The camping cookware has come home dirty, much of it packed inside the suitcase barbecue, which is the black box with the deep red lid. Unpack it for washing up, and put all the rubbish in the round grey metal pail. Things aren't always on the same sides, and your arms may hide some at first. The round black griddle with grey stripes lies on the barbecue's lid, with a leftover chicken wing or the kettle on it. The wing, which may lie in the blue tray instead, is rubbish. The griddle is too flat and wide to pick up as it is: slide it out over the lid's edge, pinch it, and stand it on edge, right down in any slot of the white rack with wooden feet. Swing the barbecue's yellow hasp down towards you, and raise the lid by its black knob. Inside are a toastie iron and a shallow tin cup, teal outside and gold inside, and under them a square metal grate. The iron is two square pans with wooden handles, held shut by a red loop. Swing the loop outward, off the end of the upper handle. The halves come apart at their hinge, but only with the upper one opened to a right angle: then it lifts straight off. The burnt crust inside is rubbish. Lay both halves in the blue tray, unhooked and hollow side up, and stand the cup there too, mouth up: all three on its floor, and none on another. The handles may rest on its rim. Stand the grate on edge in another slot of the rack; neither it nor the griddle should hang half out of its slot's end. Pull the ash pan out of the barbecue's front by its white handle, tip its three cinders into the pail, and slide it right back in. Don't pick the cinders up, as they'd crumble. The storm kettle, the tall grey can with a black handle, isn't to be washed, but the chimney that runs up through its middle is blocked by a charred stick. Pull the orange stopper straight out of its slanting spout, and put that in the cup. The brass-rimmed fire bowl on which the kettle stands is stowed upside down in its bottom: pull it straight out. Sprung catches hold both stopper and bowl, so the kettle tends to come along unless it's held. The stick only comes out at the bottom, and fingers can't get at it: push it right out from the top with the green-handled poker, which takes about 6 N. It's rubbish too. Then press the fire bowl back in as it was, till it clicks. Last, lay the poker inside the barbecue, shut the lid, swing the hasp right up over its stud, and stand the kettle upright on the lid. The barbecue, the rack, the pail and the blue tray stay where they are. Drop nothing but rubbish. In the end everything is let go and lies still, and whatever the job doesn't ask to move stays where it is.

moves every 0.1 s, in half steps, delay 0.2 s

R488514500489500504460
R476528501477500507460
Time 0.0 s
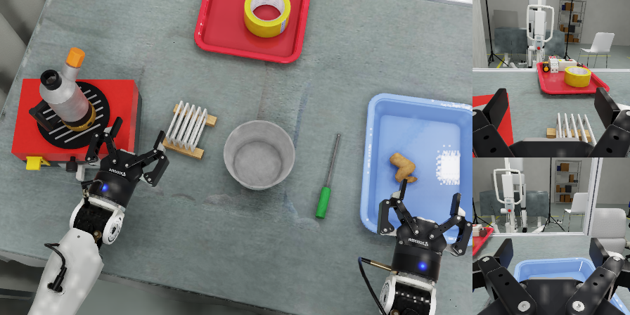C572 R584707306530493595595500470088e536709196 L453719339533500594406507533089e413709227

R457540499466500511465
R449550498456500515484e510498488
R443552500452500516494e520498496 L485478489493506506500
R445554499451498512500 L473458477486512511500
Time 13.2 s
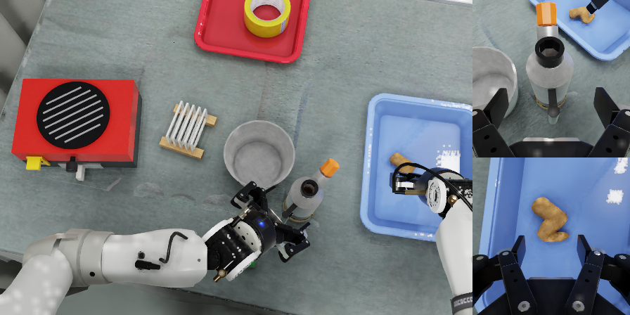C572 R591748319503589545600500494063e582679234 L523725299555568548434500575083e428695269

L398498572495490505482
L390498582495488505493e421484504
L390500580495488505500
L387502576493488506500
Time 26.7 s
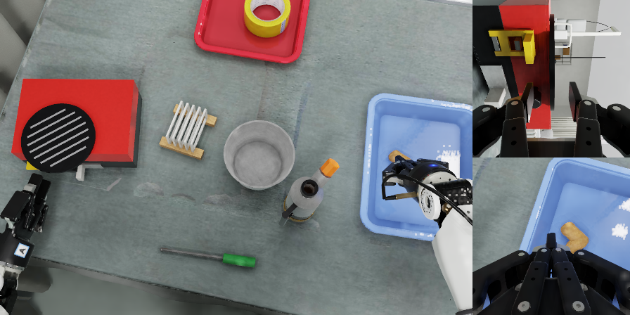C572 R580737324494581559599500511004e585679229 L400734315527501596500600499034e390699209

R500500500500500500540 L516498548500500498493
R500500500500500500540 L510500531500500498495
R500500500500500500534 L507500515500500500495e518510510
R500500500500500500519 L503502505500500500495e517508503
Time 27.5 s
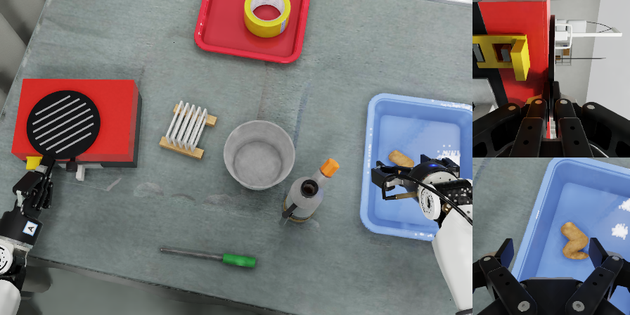C572 R580737324494581559599500511087e585679229 L403734325527501596500600499006e393702216

hold
L504474499498502502495
L506444501
L532434506503508524495
L560448512503516544495
L578456512504520550495
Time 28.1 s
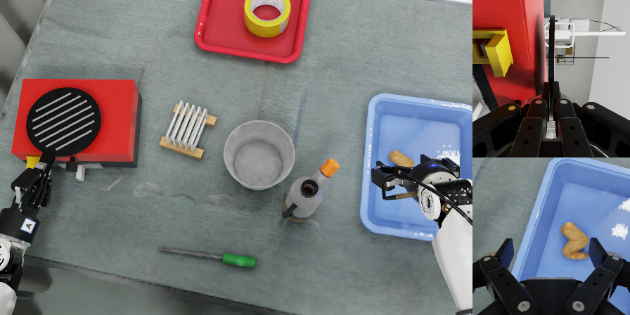C572 R580737324494581559599500511087e585679229 L405728325528504596496600497006e391700214

L577456515504520550495
L579460516504520550495
L580462520504520550495e489498537
L584470520504520548495e497502546
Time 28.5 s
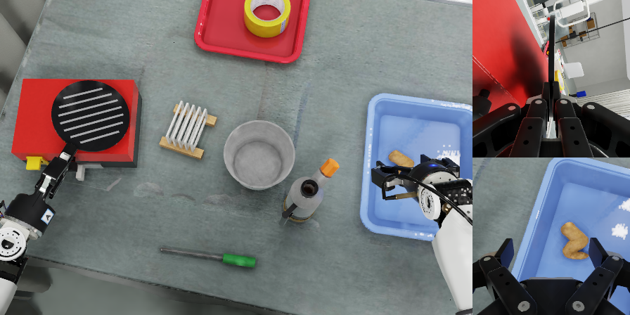C572 R580737324494581559599500511087e585679229 L421721328537519591455589500006e386698217

L586472521504520548495
L586474521504520550495
L586472523506520550495
R506510501500514500492 L588474523506520548495
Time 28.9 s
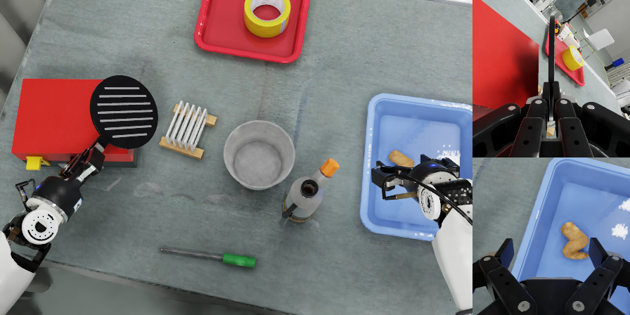C572 R580737324494581559599500511087e585679229 L436720331539533586429570506006e386698226

R511518504500526500492 L588474523506520548495
R509532506500538500494 L586472523506522548495
R514538507500548500500 L587470525504522548495
R511544506500550502500 L585472527504520550495
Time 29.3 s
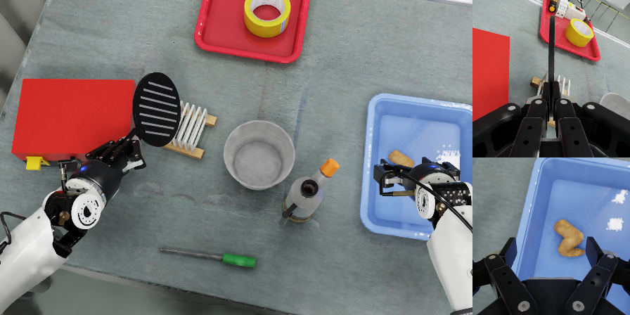C572 R583739324503581559600499496080e583681230 L452719334536547581410540517006e389696243

R512542508502550502500 L587474527506520550495e566478603
R507536507500540502500 L566494521507514533495e560496555
R501528506500532502500 L548520513504510518495
R500510508502516500500 L523524501500506508495
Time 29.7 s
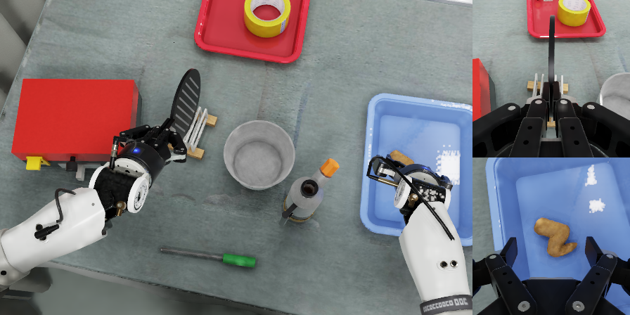C572 R588748324524580555592499461080e575686233 L467717338527558577404505529006e397692262

R493500507 L507520493495502503495
R500500500 L500500500500500500495
L500500500
hold
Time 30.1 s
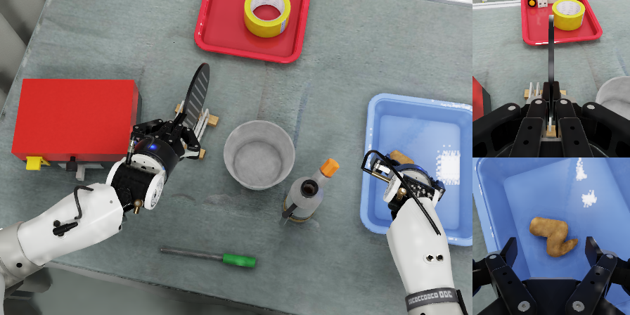C572 R588750324529580552587500451080e571688235 L472717340526556578405501531006e402693265

hold
hold
hold
hold
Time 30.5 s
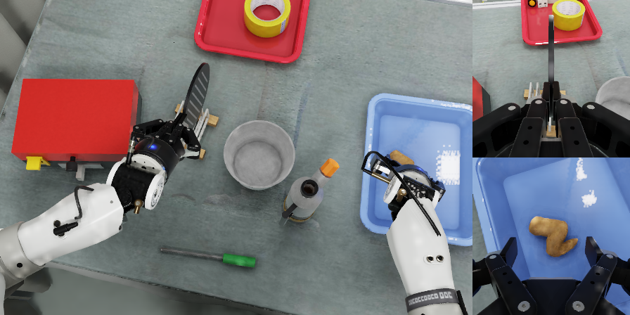C572 R588750324529580552587500451080e571688235 L471717340526556578405501531006e401693265

L499494496
L499486494
L497486484498502502495
L498488478e498512480
L497488476500502502495e500520471
L500496469
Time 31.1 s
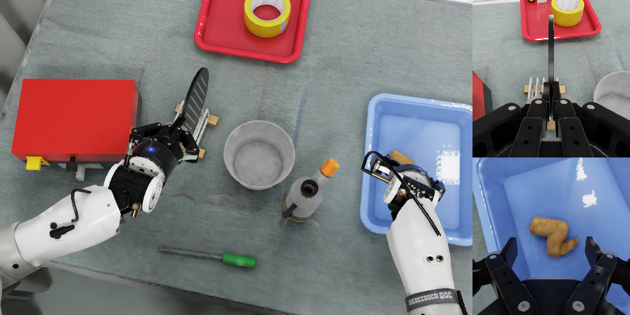C572 R588750324529580552587500451080e571688235 L470715337526558577405499532006e400693264

L501494484
L499494496
L500494502
L500494502
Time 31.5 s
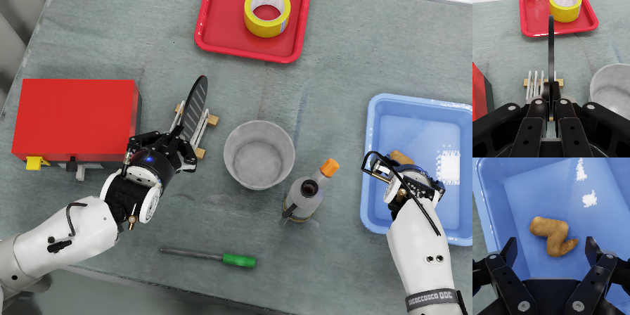C572 R588750324529580552587500451080e571688235 L470716333526559576405500532006e400695261

L500494502
L502494502
L500494502
L500496502
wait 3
L502502500500502500495
L502506500
L500514500
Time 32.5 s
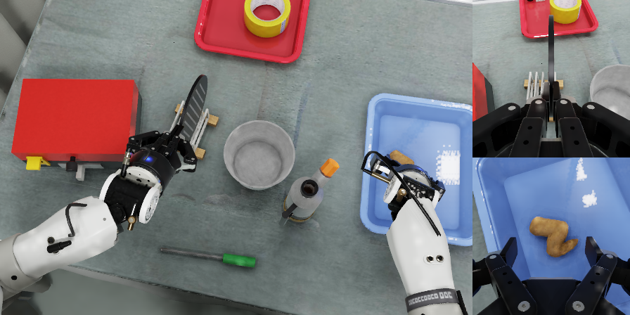C572 R588750324529580552587500451080e571688235 L470715333526558577405500532006e400695261

L500518500e511520475
L500518498e515522472
L501520494
L499520496
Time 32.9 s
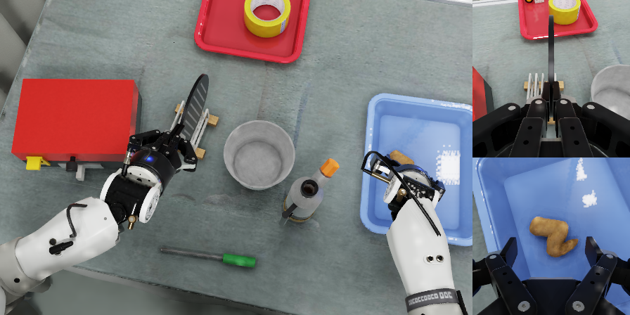C572 R588750324529580552587500451080e571688235 L471716334527558577406499533006e401696259

L500516498
L500516498
L502516498
L500516498e509512482
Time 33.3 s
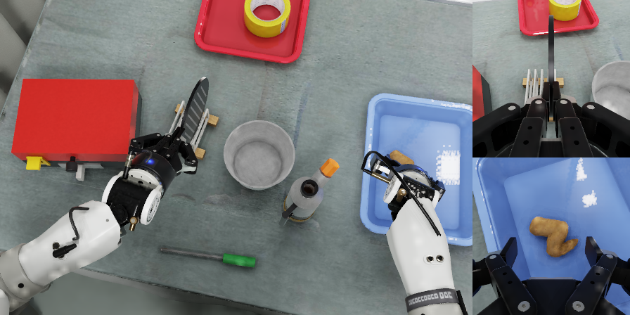C572 R588750324529580552587500451080e571688235 L471719333527558577406500533006e402698257

L499518496e510512480
L501520496
L501518496
L500516498
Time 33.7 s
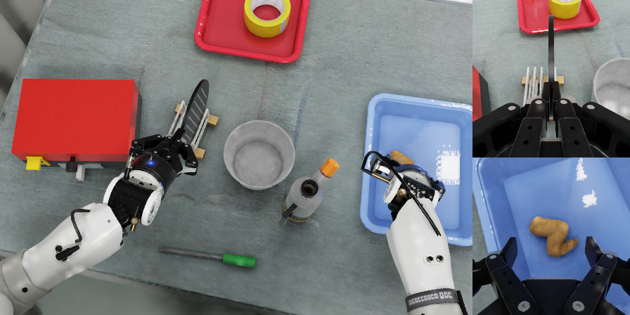C572 R588750324529580552587500451080e571688235 L471722333527558577406500533006e404700255

L500518498
L500516498
L501516496
L501518496
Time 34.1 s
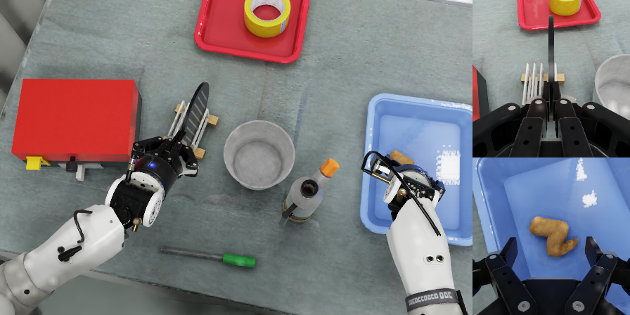C572 R588750324529580552587500451080e571688235 L471724334527558577406500533006e404700254

L501518496
L502518498
L502518498
L501516496
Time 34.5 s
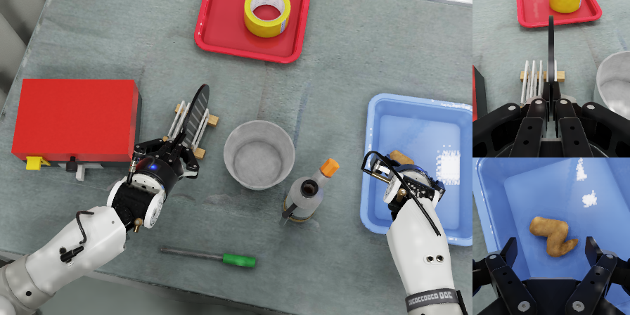C572 R588750324529580552587500451080e571688235 L471727334527558577406500533006e404701253

L499514496
L499512496
L500512498
L502512498
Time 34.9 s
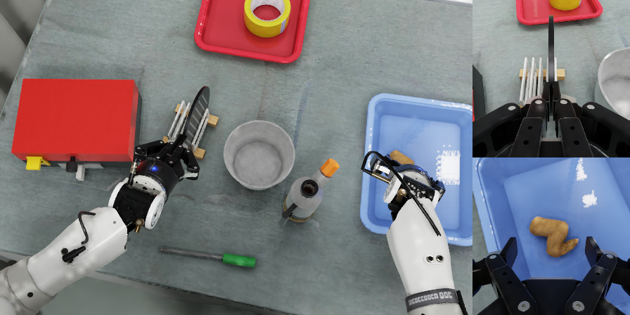C572 R588750324529580552587500451080e571688235 L470729333527558577406500533006e405701252

L501512496
L501512496
L499510496
L500506498
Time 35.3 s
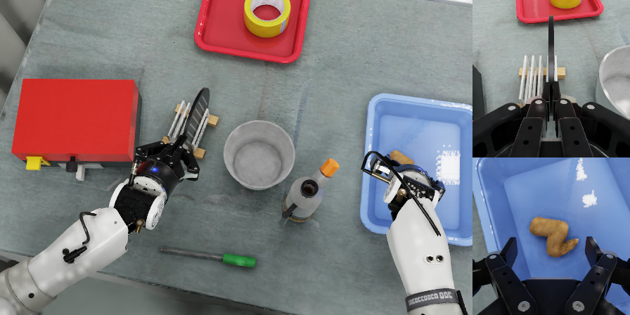C572 R588750324529580552587500451080e571688235 L470730333527558577406500533006e405702252

L500504498
L500506498
L500506498
L502504498
L502504498
L502504498
L500500500
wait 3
L500500500500500500523
L500500498500500500523
R503518514 L500500498500500500518
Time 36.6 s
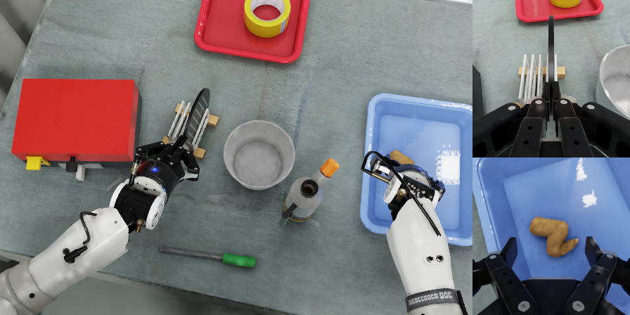C572 R588750324529580552587500451080e571688236 L471731333527558577406500533008e405702251

R508536527
R503542536 L482488481
R502540538498500502500 L466476464502498500500
R497524527 L420484469506494499472
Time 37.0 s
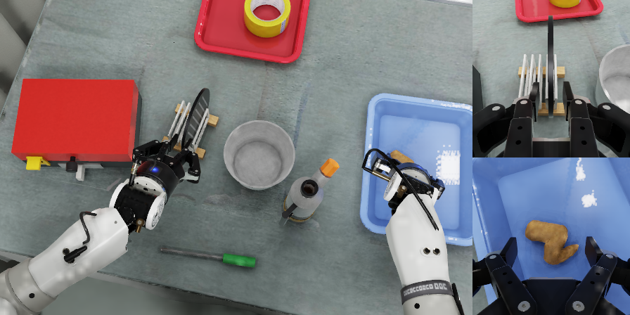C572 R590756327530580552587499451080e568688240 L470730333527558577406500533028e404701250

R495506517 L384498481508492498472
R497502507500500500460 L360506486508490500484
R496502503500500500460 L362506484508490500500
R495500505500500502460 L361508482508490500500
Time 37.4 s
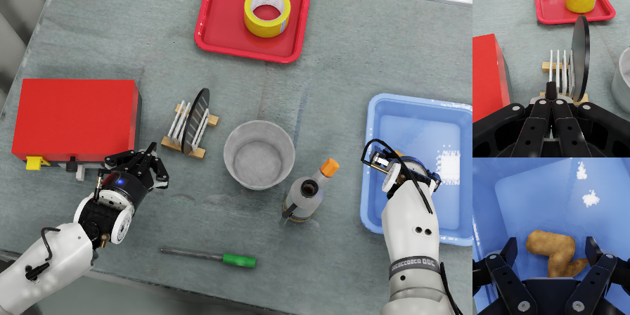C572 R591760331529581552587500451074e562685248 L453727329525554581404501529000e391698242

R496500503500500502460 L361508482508490500500
R496500503500500500460 L359508482506490501500
R496500501500500500460 L359508482506490501500
R498480500 L361510482508490500500e459454441
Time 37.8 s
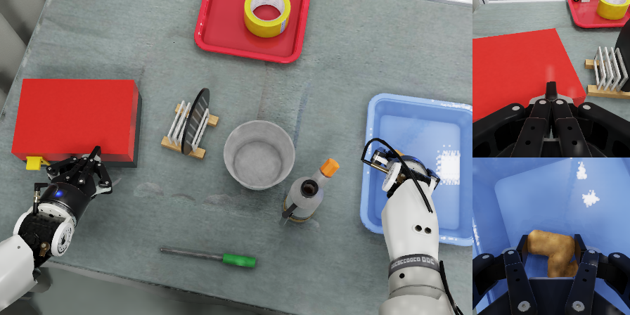C572 R591760332529581552587500451055e562685249 L423726326520546586402501522000e374688228

R498460500 L363516481506490501500e469460447
R506452499 L392534483504492501500
R505454497 L422546488504494501500
R505474497 L462534492
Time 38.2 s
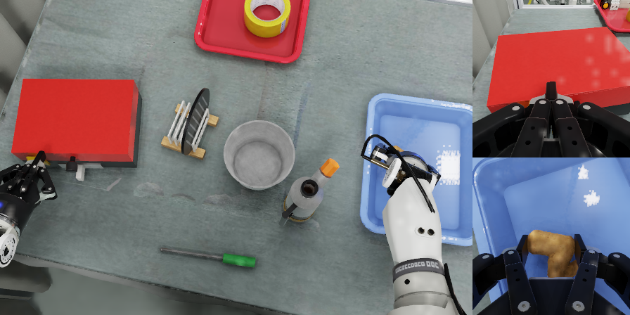C572 R589755332528581552587501451055e564685247 L400728324516541590401501517000e368681220

R507492496 L487512497
R505502495
R504500497
hold
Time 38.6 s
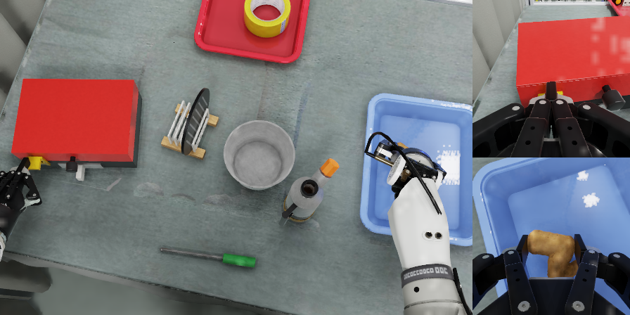C572 R590750332529581552587500451055e567685244 L393733323514540591401500515000e368681218

hold
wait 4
R482474502500496500490
R465448501500492500490
R448416505502484500490
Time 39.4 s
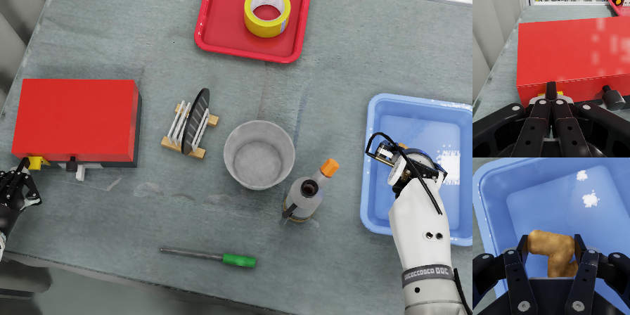C572 R589748331528581551588500452055e569685243 L393733323514540591401500515000e368681218

R437400501502482500490
R429390504502480500490
R428386507502480500490
R418392509504480499490
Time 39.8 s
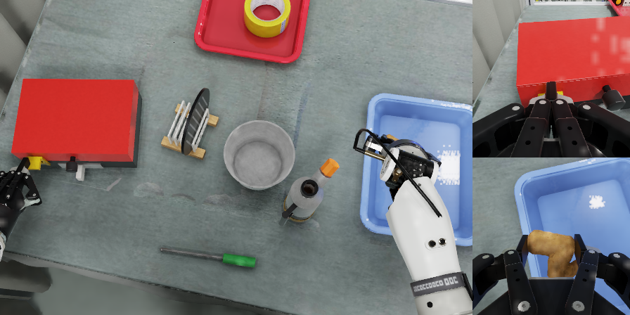C572 R578733331523581554592500461055e573683241 L393733323514540591401500515000e368681218

R408402509504480499490
R391420508502480500490e477490535
R382430510504480499490e462494543
R367454509503480504490
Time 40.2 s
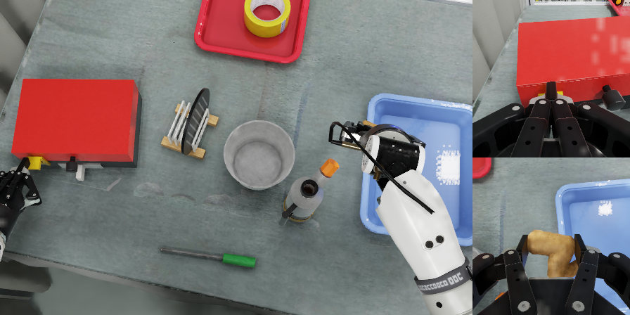C572 R561713332516581556596499474055e575678244 L393733323514540591401500515000e368681218

R365468507502478502490
R377520507502478500490
R393564506502478500490
R408600499498480500490
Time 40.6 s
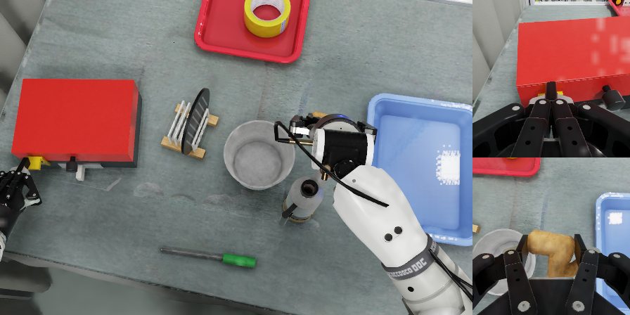C572 R536706333508580559599500488055e567678252 L393733323514540591401500515000e368681218

R414610497498480502490
R418614497496480503490e431550482
R419612494496480501490e429542484
R442596494498488502490
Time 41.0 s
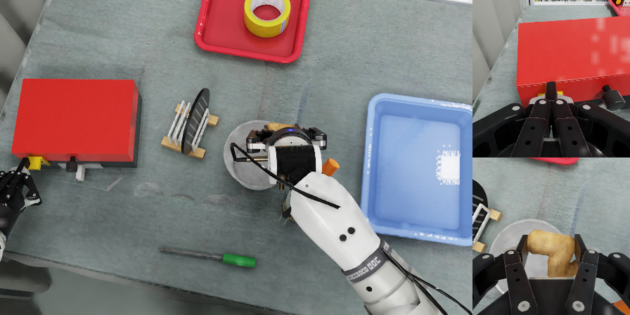C572 R519725335499580560600499502055e555686251 L393733323514540591401500515000e368681218

R468582494498494502490
R487546497498498500516 L500510502
R491516498498500500516 L501520504
R495500503500500502513 L503526505
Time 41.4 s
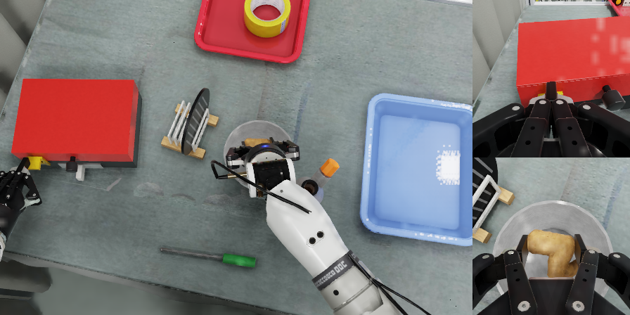C572 R510743334494580559600500510056e546692249 L393733323514540591401500515000e368681218

R496498503 L504524507
R500468500 L502516502
R504438497 L503508495
R536410484510500500519 L503514483
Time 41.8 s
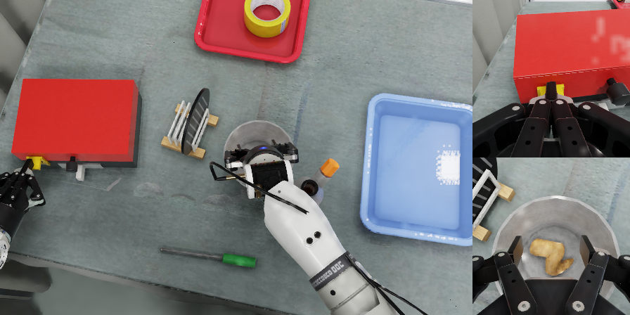C572 R509743334494581559600500510069e546692248 L393737324514539591401500515000e370684219

R559398469518500500519 L501520473
R577402458519500502513 L502526469
R576404454517500503500 L502530469
R589420447516502501500 L501534473
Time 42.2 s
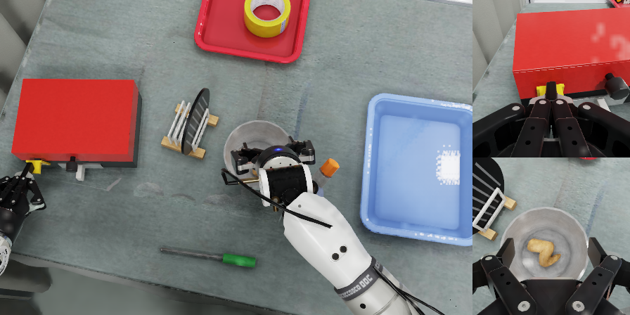C572 R516725329493576565599501511086e557690244 L393738321514538591401500515000e370684217

R596436439516502501500 L501538475
R606458431515502501500 L512520467502496500500
R610468428515500501500 L522500457508494500500
R613494426515502501500 L560488475518488498540
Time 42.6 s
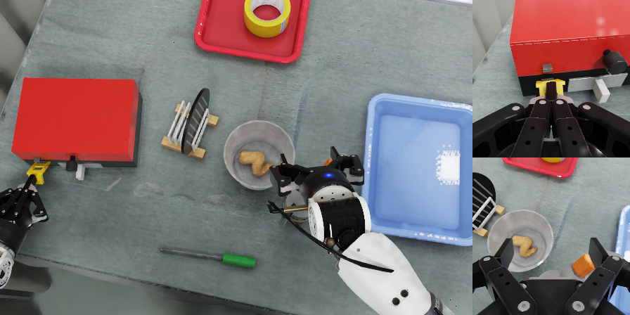C572 R533709318491567574599501511087e575687230 L393743316513538591401500514000e372686215

R613510424515502501500 L591482504526482497540
R592522432510502500500 L597484517525486495535
R577522445506502499500 L577486517522488496516
R539516470 L539494510512494498505
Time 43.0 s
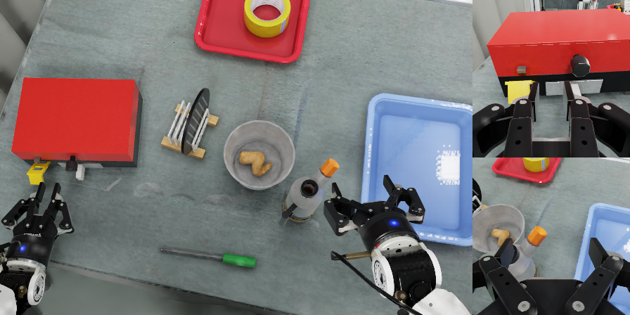C572 R554706305490557582599502511087e589681206 L405741313504525597400499505034e380692209

R518508488e500498480 L517500505
hold
hold
hold
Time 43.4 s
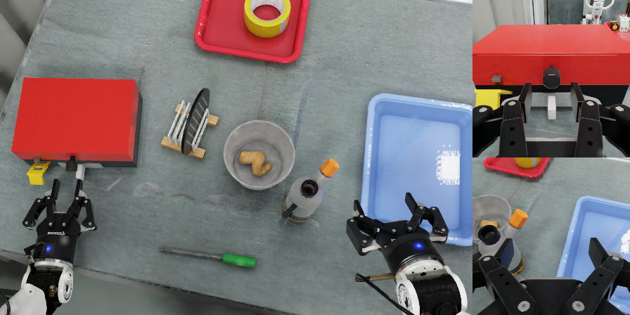C572 R561708299491556583599501510087e592676196 L412740315500518598400500500044e388698210

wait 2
L499504516
L501506535
L501504545
L501504547
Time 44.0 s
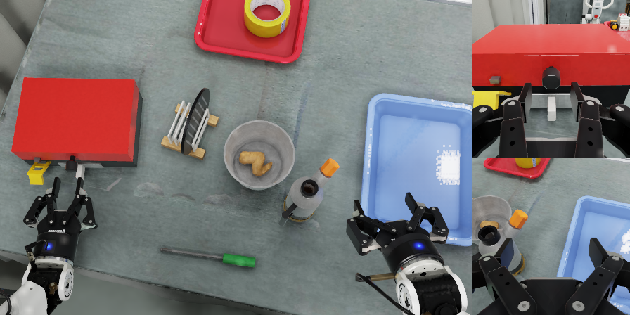C572 R561708299491556583599501510087e592677196 L412740317501518598400500501044e388698211

L500504531
L501500516
L501502506500502498474
L501502504500502498474
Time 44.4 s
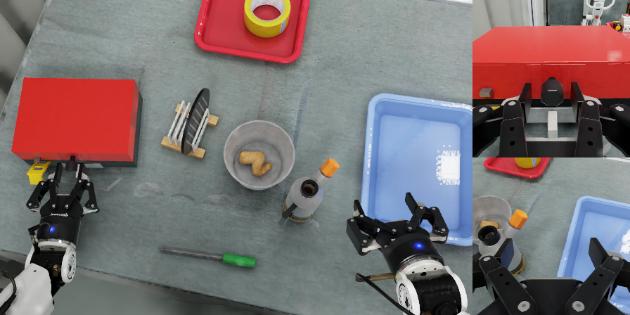C572 R561708299491556583599501510087e592677196 L412741324501518598400499501044e390700217

L498500502500500500483
L500498500500500500495
L500498500500500500495
L500500500500500500495
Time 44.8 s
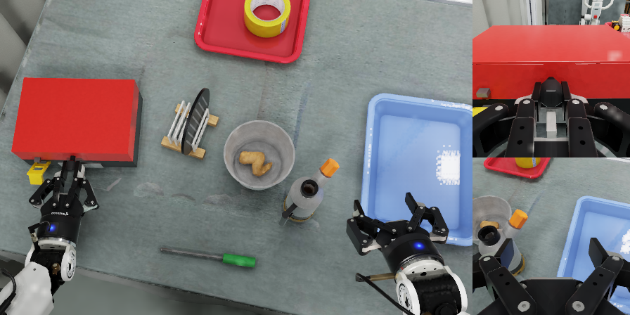C572 R561708299491556583599501510087e592677196 L413741324502518598400500502024e389700218

L499472506492500500505
L499446513484500501500
L501422522484500501500
L500414529484500501500
L500412539484502499500
L499414547484502499500
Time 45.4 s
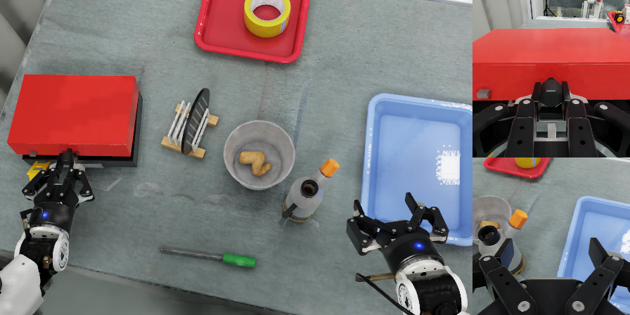C572 R561708299491556583599501510087e592677196 L413733327501532595400500501024e383696220

L500418557484500501500
L501420563486500501500
L502426569486500501500
L501432573484500501500
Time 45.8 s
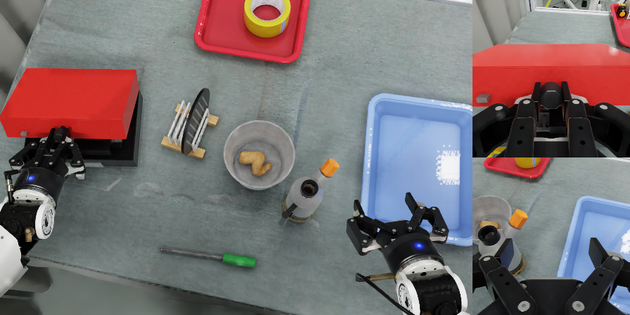C572 R561708299491556583599501510087e592677196 L413717337501548588400500501024e377690235

L502442579482500500500
L502450581482500500500
L503460583482500500500
L503468583482500500500
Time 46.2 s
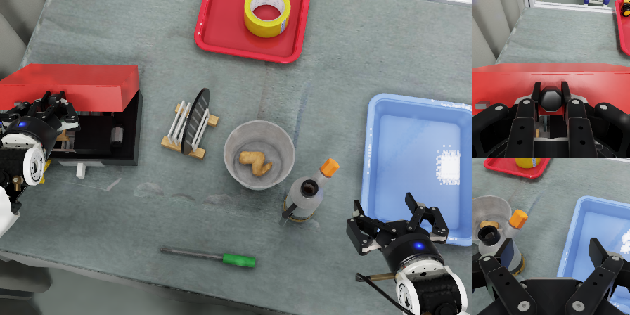C572 R561708299491556583599501510087e592677196 L413708349501559581400500501024e378685251

L503478585480500500500
L503486585478500501500
L504494579480498500500
L502500571482498500500
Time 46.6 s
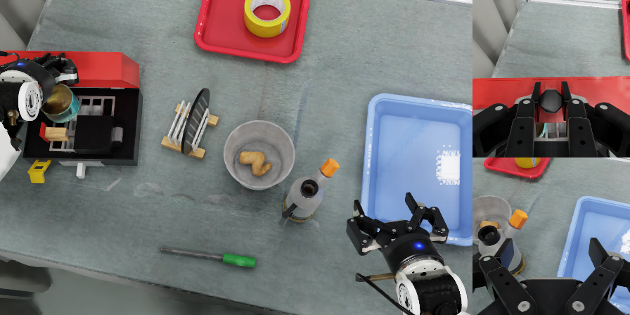C572 R561708299491556583599501510087e592677196 L413703366501570571400499502024e385678269

L504502540489500498500
L502500512
L502500500500500500515
L502500500500500500515
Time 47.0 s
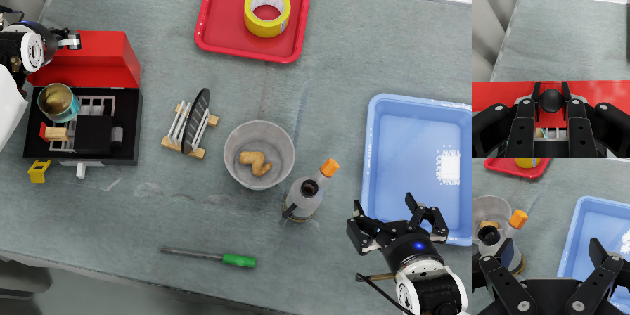C572 R561708299491556583599501510087e592677196 L413703376501577564400500501024e393672280

L502500500500500500511
hold
hold
hold
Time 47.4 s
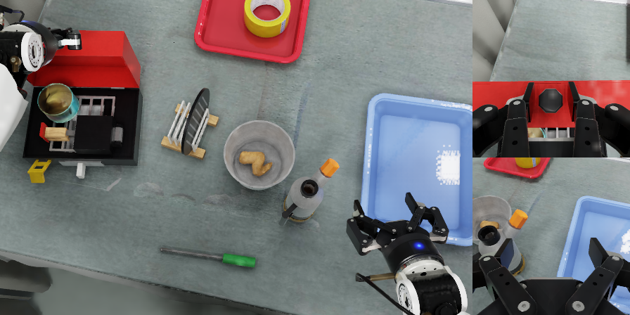C572 R561708299491556583599501510087e592677196 L413703376501577564400500501037e393672280

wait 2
L500482482
L499462464
L486498440500506500495
L478542421498510500495
L470590416494512501500
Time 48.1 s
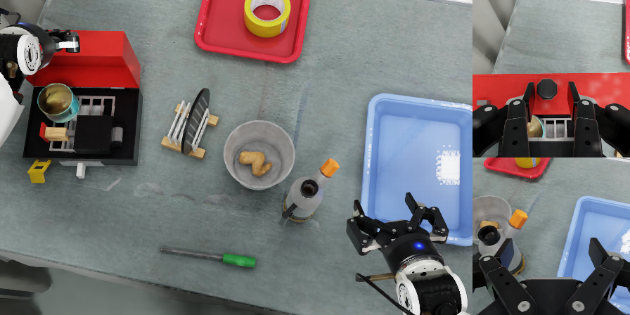C572 R561708299491556583599501510087e592677196 L414698372502577564400500503037e389673277

L473608426494514501500
L478624441492514502500
L483630457494514501500
L488610470494510501500
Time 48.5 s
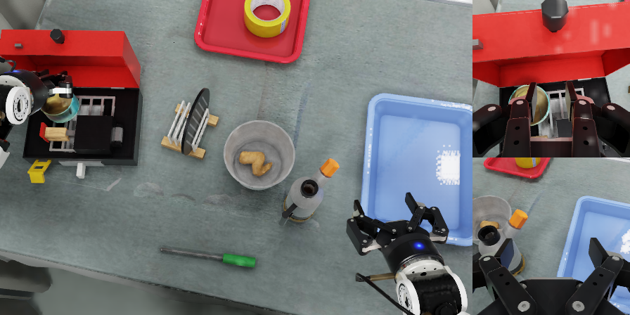C572 R561708299491556583599501510087e592677196 L410714358508577563401500513033e381679264

L492590473494508501500
L497546486
L496520493
hold
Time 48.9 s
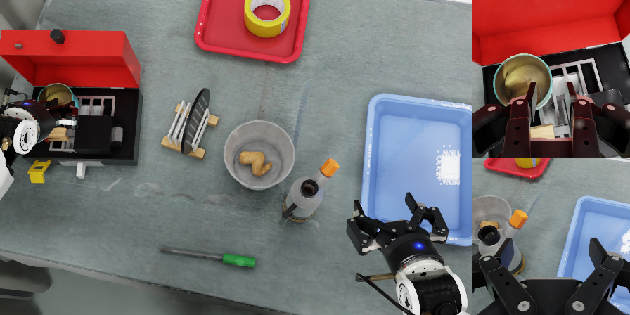C572 R561708299491556583599501510087e592677196 L409733352512579560402500520033e380683258

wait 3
L502516512
L504530522
L508536529
L508534531
